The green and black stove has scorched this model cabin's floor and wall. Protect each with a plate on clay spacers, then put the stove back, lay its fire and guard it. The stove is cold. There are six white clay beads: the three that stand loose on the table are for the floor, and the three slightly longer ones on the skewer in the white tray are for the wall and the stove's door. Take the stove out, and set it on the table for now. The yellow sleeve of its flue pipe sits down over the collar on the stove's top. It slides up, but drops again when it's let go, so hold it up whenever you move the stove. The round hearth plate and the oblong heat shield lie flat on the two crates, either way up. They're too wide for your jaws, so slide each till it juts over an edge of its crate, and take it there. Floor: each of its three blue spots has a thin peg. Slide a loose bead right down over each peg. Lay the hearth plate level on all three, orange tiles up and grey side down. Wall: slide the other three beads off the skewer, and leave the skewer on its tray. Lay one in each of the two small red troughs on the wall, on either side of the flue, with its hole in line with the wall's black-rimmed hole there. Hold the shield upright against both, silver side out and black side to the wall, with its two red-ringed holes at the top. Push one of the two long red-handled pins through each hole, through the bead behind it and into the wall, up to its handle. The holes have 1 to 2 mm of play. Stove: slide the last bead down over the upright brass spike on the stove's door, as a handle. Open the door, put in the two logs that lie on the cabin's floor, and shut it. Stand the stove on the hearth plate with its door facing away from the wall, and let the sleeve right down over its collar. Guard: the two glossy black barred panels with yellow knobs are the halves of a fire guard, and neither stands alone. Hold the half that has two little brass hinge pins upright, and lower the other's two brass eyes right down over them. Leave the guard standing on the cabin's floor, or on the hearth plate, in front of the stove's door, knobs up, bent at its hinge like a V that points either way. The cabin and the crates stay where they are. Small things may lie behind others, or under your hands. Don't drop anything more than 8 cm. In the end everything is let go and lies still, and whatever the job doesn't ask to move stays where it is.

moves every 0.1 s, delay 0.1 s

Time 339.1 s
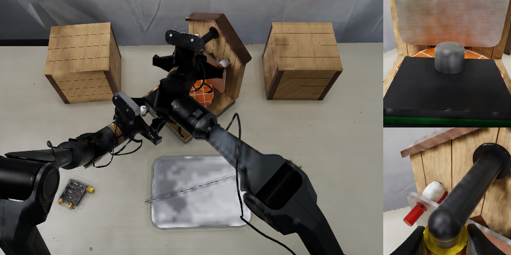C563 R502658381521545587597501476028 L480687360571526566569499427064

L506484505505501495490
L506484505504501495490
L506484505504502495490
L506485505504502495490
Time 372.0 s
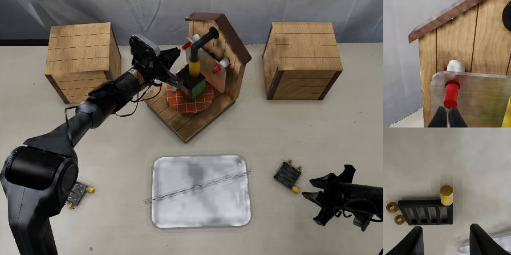C563 R574702306454581535439499421032 L491665389565521573575500434000

hold
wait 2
R497508503 L503500503
R494515505 L507500506
R492522508 L509499507
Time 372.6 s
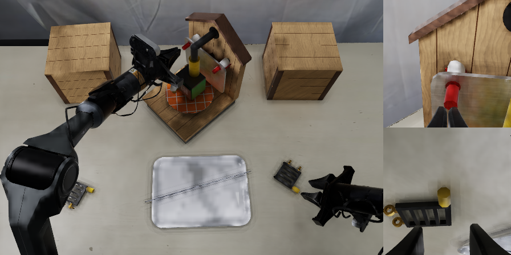C563 R573704306452581535438497422032 L492665390565520573575500434000

R492525510501499498500 L508500506
R495520509 L506500505
R497515507 L504500504
R498511505 L503500503
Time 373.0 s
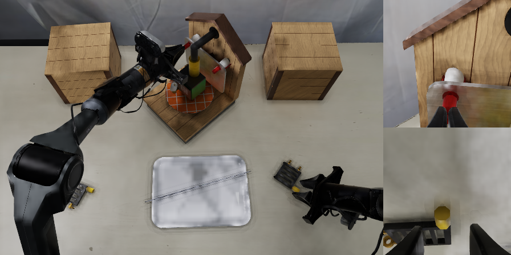C563 R570711309452581535438498421032 L494665391565520573575500434000

R498509503 L504500503
R498509503 L504501503
R498509502 L505501503
R500506502 L504501503
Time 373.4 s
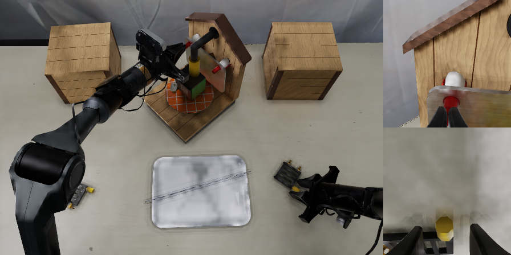C563 R569713310453581535438498421032 L494665392565521573575500434000

R501504501 L504501502
R501502500 L504501502
R501502500 L504501502
R501502500 L499501497
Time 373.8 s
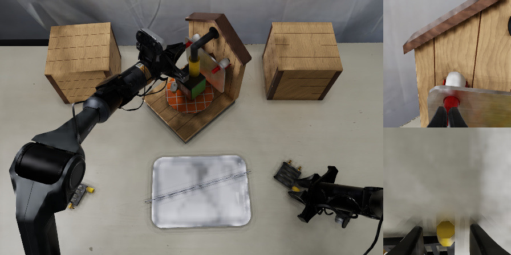C563 R569714310453581536438498421032 L494665392565521573575500434000

R501502500 L493502492
R501502500 L489503488
R501502499 L486501485
R501502499 L489494490
R501502499 L492490495503500498500
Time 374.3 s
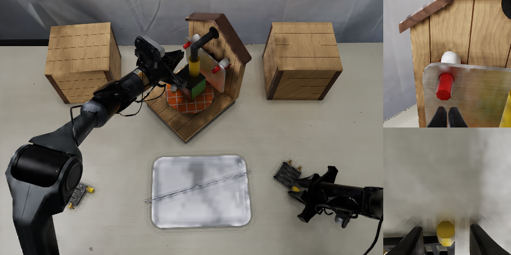C563 R569714310453581536438498421032 L492668389565523572575500433000

R501502499 L496490498503500498500
R501502499 L497492498
R501502500 L497493498
L497493498
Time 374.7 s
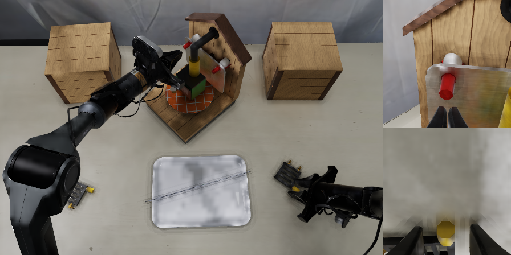C563 R569714310453581536438498421032 L492667388565522573574500433000

R501502499 L497493498
R501502499 L497493498
R502502499 L497493498
R501502499 L497493498
R501502499 L497494499
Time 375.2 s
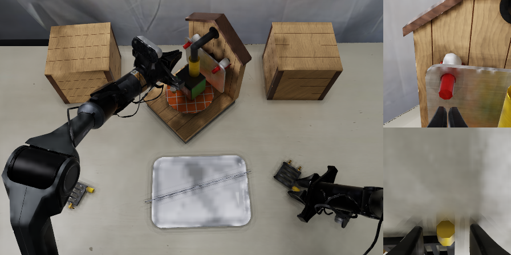C563 R569714310453581536438499421032 L492667388565521573574500433000

R502502499 L498496499
R502502499 L499498499
R501502499
R502502499
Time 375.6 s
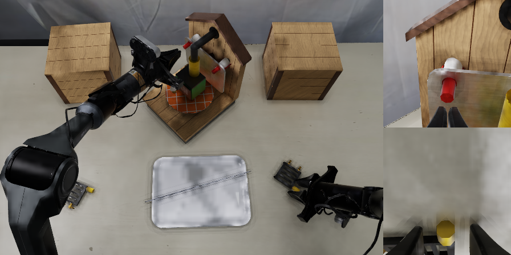C563 R569714310453581536438499421032 L491666388565520573575500433000

R502502499
R502502499500499499467 L497503489500500504506
R501502499500499499467 L493506478499501509506
R502502499500500499482 L489513464499502516508
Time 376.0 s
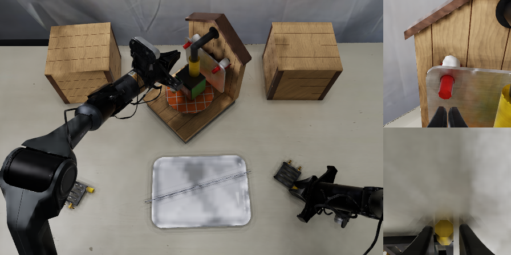C563 R569714310452580536439499421011 L490666385565522573574502433001

R502502499499500499489 L486520456499502521507
R502502499499500499489 L484527453499502525506
R502502500499501499489 L484531454498502526500
R503502500 L486533456498502526506
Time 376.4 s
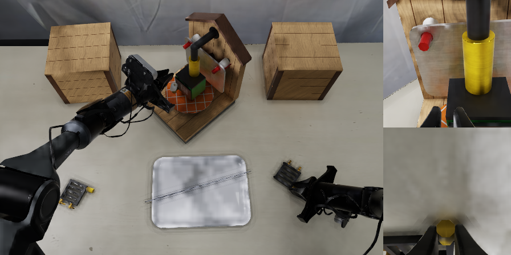C563 R569714310452580536439499421011 L485671370560537571571518431009

R503502499 L486533458498503526500
R503490499 L484533461498503526506
R503479499 L483533464498502526500
R502472500 L482533467497503526505
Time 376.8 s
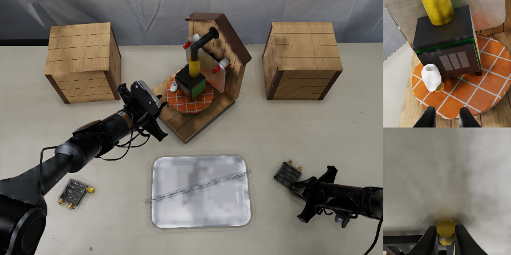C563 R569712309453581535438498421011 L480681356550554568561534429016

R501468503 L482532468497503526500
R499476504 L480530470496502525506
R499485503 L479530471496503526500
R499491503 L478529472495503525505
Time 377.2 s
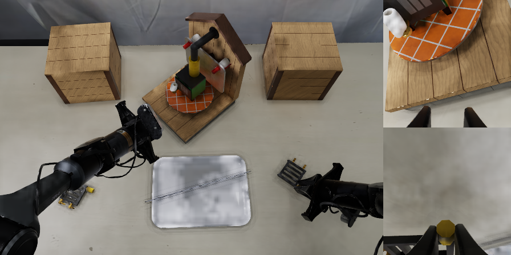C563 R569706309454582534438498422011 L474690345536567565546547425023

R500493504 L478527472494504525500
R500493504 L477525473494504524505
R500492504 L477524473493505525500
R499493504 L476522473492505524505
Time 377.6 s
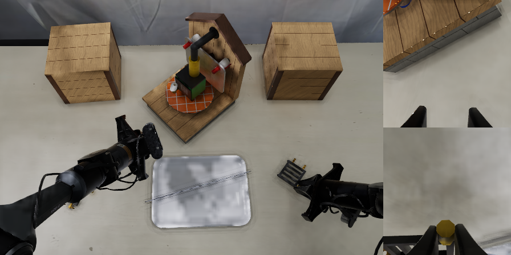C563 R569706309454582534438498421011 L468697337520578559529553420028

R500493504 L475521473492505525500
R500493505 L475519473491505524500
R500493504 L474517474491505524500
R500493504 L474514474490507524500
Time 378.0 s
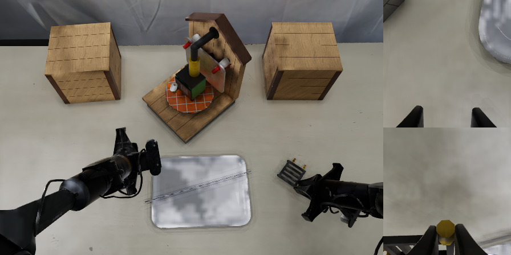C563 R569706309454582534438498421011 L461702328503586551510551414031

R500493504 L474512474489507524500
R500493504 L474510474489507523500
R500493504 L473508474488507523500
R500494504 L472506475488507523500
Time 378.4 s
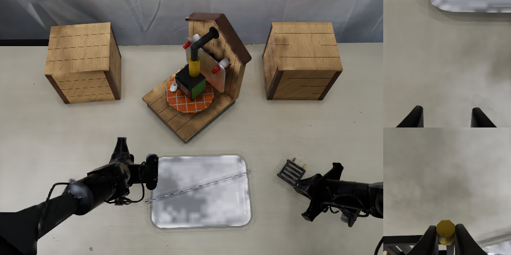C563 R569705309453581535439498421011 L454705321487590542492541409031

R500496503 L472503475487507523500
R500498501 L472501476487507523500
L473499477486507523500
L473495480486508522500
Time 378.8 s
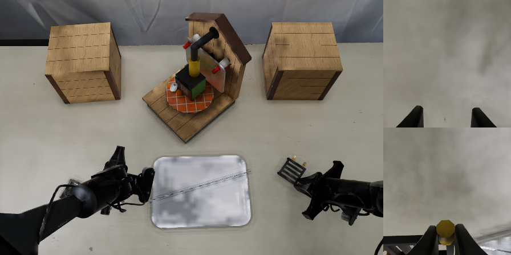C563 R569704310453581535439499421011 L446706314470590532477526406031

L473493482486508522500
L474491486487507521500
L476489488488506520500
L483493492491504514500
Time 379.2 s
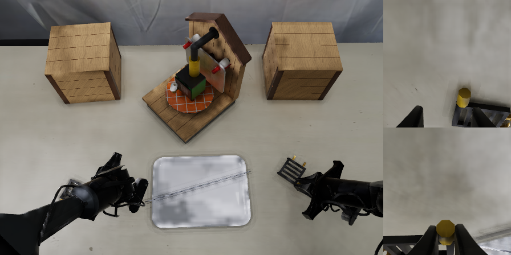C563 R569704310453581535439499421011 L439703309455586524466508406031

L490496496494502509500
L495499498497501505500
L497500499498500504500
L496500499498500504500
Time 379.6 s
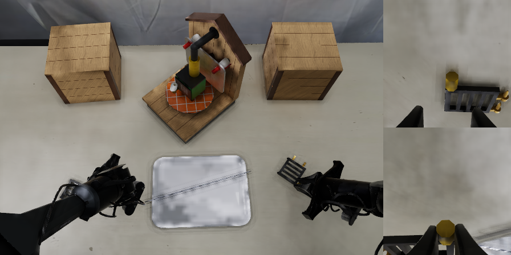C563 R569704310453581535439499421011 L437702308452585522463503407031

L496500499498500504500
L497500499498500504500
L497500499498500504500
L496500499498499504500
L496500499498499504500
L496500499498500504500
L496500499498500504500
L496500499498500504500
R497495505502493496490 L493508500499500504500
R493491510503487493490 L489515502499500504500
R489487514504482491490 L486522504499500503500
R486485515504480490490 L484526505
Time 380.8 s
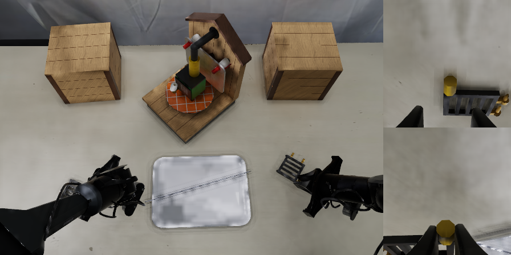C563 R568702313454583533448505415011 L436706308450584521463501407031

R484484515504479488490 L487522504
R483483515505479488490 L490517503
R482482515505480487490 L492512503
R481481515505480487490 L492511502
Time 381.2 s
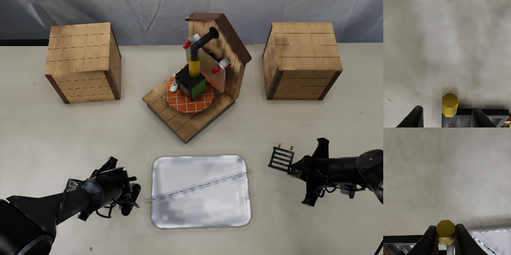C563 R563696318458587527472516405011 L433711310451584521463502407031

R479480516506481486490 L492510501
R479480517507481486490 L492510500
R477479518507482485490 L494507499
R475479519508482485490 L495505499
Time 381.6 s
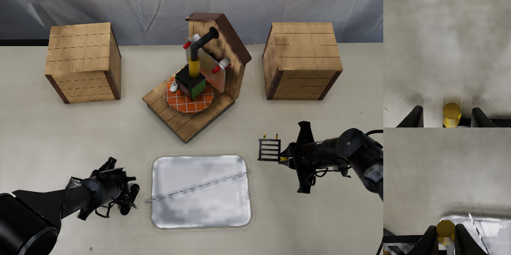C563 R555689324466591525497525403011 L432714310451584521463502407031

R473479519508483484490 L495503499
R472481519508484483490 L496503499
R470484520509485483490 L496503498
R469486521509486483490 L496503498
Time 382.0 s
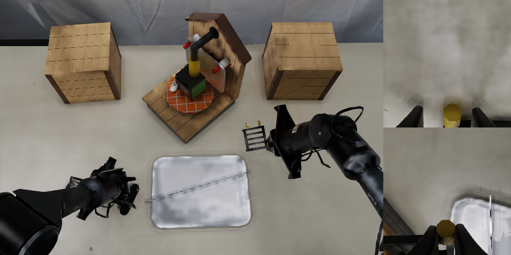C563 R546682330478593528521533408011 L432714310451584521463502407031

R468488521510486482490 L496503498
R468490521510486482490 L496503498
R469493520510486482490 L496503498
R470496520511487482490 L496503498
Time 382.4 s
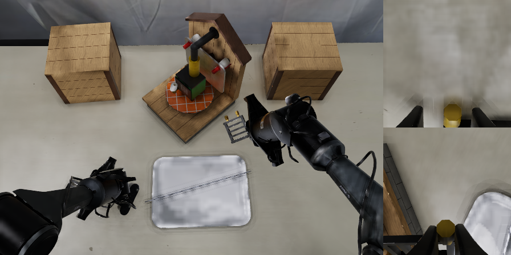C563 R535677336491593536543536417011 L432714311450584522463502407031

R471498519511487482490 L497503498
R472500518511487481490 L497503498
R473501517511486481490 L498503497
R473502517510486481490 L498503497
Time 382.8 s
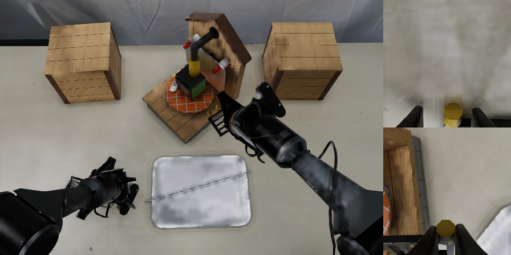C563 R526677342504588547562535429011 L431714311450584522462502407031

R474503516510485481490 L498503497
R474504515510485481490 L498503497
R475504513510485481490 L498503497
R475504512510485481490 L498503497
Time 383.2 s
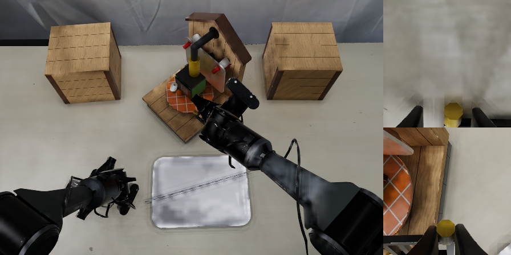C563 R517678347512581557579527445011 L431714311450584522462502407031

R475503511510485481490 L498503497
R475502511510485481490 L498503497
R474502509510485481490 L498503497
R474502508510485481490 L498503497
